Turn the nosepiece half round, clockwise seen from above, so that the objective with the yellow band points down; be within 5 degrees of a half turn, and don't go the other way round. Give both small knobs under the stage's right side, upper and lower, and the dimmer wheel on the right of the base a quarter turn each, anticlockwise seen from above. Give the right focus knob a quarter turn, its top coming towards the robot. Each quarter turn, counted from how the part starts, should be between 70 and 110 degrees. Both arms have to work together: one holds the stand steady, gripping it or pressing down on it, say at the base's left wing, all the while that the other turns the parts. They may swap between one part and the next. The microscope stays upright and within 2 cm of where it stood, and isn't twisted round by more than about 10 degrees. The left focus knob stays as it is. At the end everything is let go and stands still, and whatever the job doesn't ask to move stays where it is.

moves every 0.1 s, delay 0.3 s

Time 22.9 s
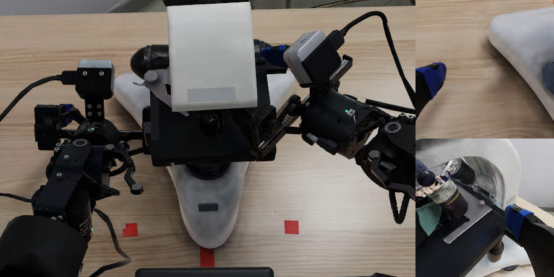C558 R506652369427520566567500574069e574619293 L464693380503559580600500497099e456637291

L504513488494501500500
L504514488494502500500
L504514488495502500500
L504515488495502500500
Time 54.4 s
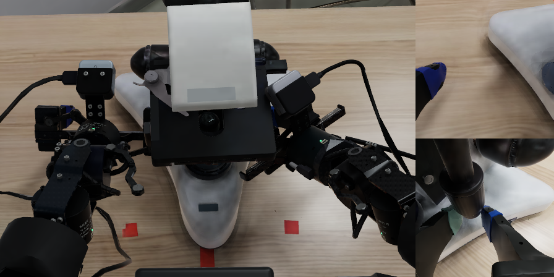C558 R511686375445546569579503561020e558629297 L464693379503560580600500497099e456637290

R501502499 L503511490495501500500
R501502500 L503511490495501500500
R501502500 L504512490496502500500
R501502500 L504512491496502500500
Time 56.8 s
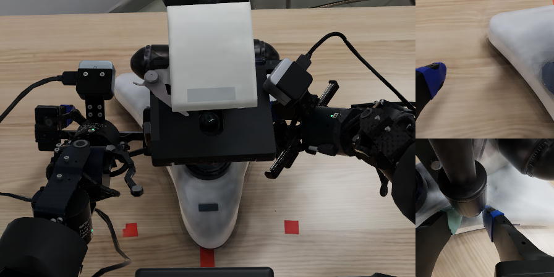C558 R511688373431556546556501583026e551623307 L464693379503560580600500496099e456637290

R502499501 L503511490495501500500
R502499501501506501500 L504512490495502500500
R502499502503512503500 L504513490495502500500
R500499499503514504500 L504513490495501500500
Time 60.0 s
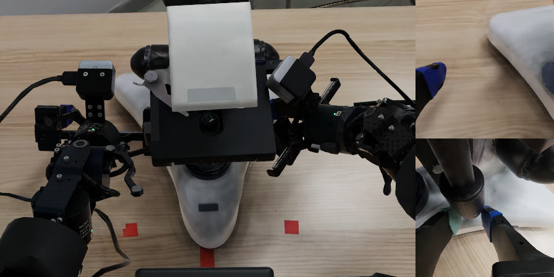C558 R511686374430555546555501583020e552623307 L464693379503560580600500496099e456637290

R500502501 L504513490495501500500
R500502501 L504513490495502500500
R499502501 L504513490495501500500
R500502501500501498514 L503512490495501500500
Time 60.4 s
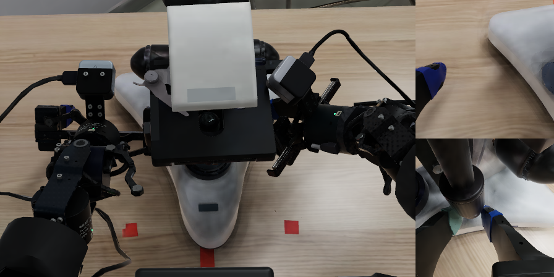C558 R511686374430555546555501583020e552623307 L464693379503560580600500496099e456637290

R499502501500501498510 L504511490495501500500
R499499501500501500505 L504511490495501500500
R500498501 L504512490495501500500
L504512490495502500500
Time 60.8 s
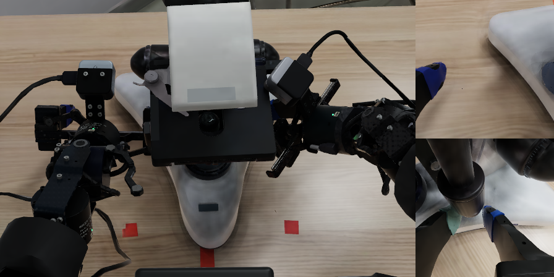C558 R512687374432557546556500583026e552623307 L464693379503560580600500496099e456637290

L503513490495502500500
R501499501501506502500 L503513490495501500500
R501499501503512504500 L504513490495501500500
R500500498503514504500 L504512490495501500500
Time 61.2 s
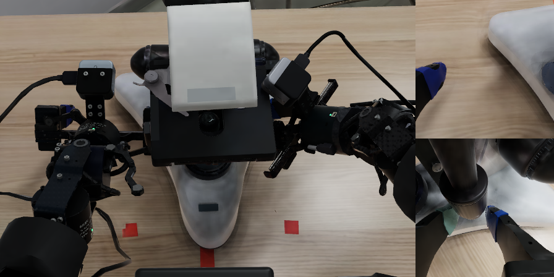C558 R511687373432557546556500583029e553624306 L464693379503560580600500496099e456637290

R499499498503514504500 L504512489495501500500
R498499498503513504500 L503511490495501500500
R498500497503513504500 L504511490495501500500
R498501497501507502500 L504511490495501500500
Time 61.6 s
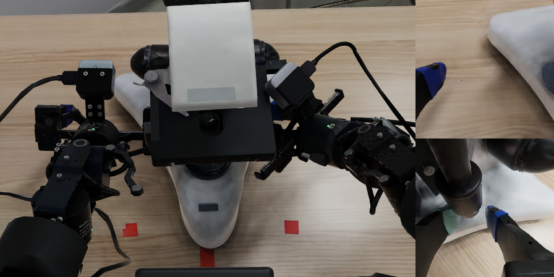C558 R512687375438552559569499572029e556626302 L464693379503560580600500496099e456637290

R497502496 L504512490496501500500
R498502497499499500480 L503513490496502499500
R499502498499499500480 L504513490496502499500
R500502499500500498489 L503512490495501500500
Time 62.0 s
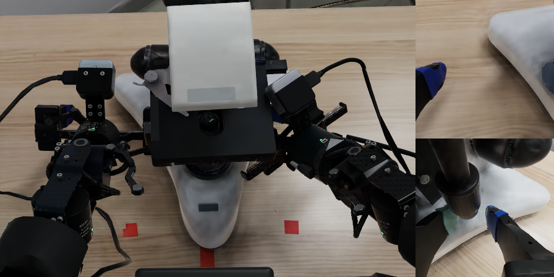C558 R512686375446546570579500561029e558629297 L464693379503560580600500497099e456637290

R500502499500500498490 L503512489495501500500
R500502499500500498490 L504512489495501500500
R500502499499494497490 L504512489495501500500
R500503499497488495490 L503513490495501500500
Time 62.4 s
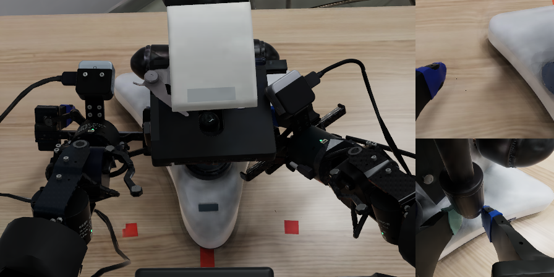C558 R512686375445546570579502561020e558629298 L464693379503559580600500496099e456637290

R500503499496484494490 L504514490495501500500
R500503499496485495490 L504514490495501500500
R500503499496485495490 L504513489494501500500
R500503500496485495490 L504511489494501500500
R500503500497492497490 L504511489494501500500
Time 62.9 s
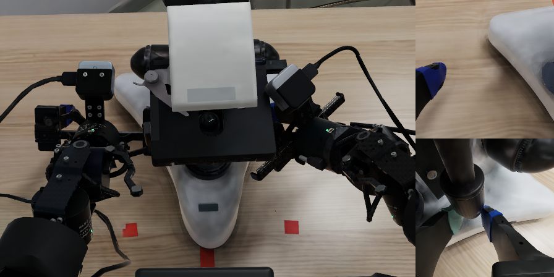C558 R512686374438550561570500571020e557627300 L464693380503559581600500496099e456637290

R500502501498498498490 L504512489495502500500
R499502500 L504513489496502500500
R499502500 L504513490496502500500
R499502500 L504513490495502500500
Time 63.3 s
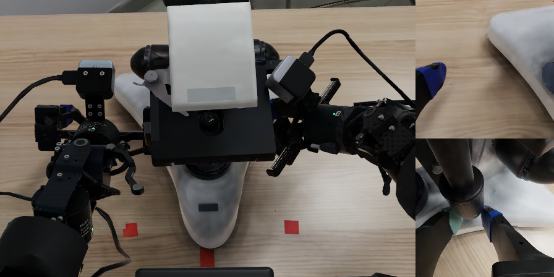C558 R511686374430555546556501583020e553623307 L464693379503560580600500497099e456637290

R499502500 L504513489495502500500
R499502500 L504512489495502500500
R499502500 L504512489495502500500
R499502500500500499514 L504512489495502500500
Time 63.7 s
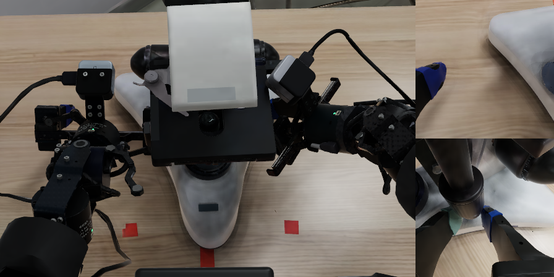C558 R511686374430555546556501583020e552623307 L464693380503559580600500497099e456637290

R499502500500500499510 L504513489495502500500
R499501500500500499506 L504513489495502500500
L504514489495502500500
L504514489495502500500
L504514489495501500500
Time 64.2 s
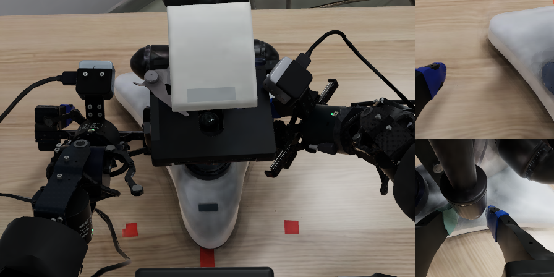C558 R511687373431556546555500583030e552623307 L464693380503560580600500497099e456637290

R501499501501506502500 L504513489494501500500
R501499501503512503500 L504512489494501500500
R500500498503514504500 L504512489494501500500
R497499498503514505500 L504512489495502500500
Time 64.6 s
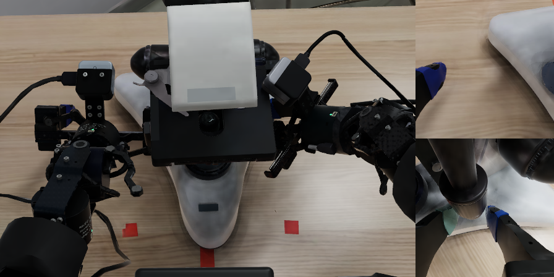C558 R511687374432556547557500582030e553624306 L464693380503559581600500496099e456637290

R497499498503514504500 L504513489495502500500
R497499497503513504500 L504514489495502500500
R497501496501507503500 L504514489495502500500
R497501497 L504514489495502500500
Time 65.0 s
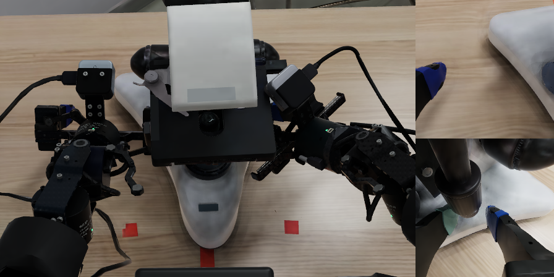C558 R512687375441550563573499569030e557627300 L464693379503560580600500497099e456637290

R498502498499500500479 L504513489495501500500
R498502498499500500479 L504512489494501500500
R500502499500500499490 L504512489494501500500
R500502499500500498490 L504512489495502500500
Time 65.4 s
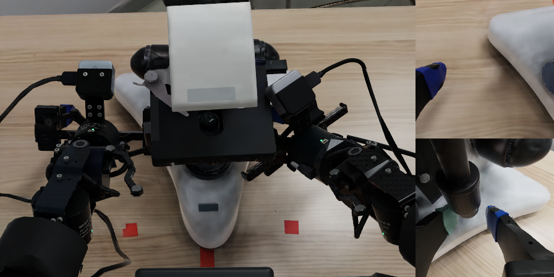C558 R512686375446547570579501561025e558629297 L464693380503559581600500496099e456637290

R500501499500500498490 L504513489495502500500
R500502499499493497490 L504514489495502500500
R499502499497487496490 L504514490495502500500
R499502499496484495490 L504514489495502500500
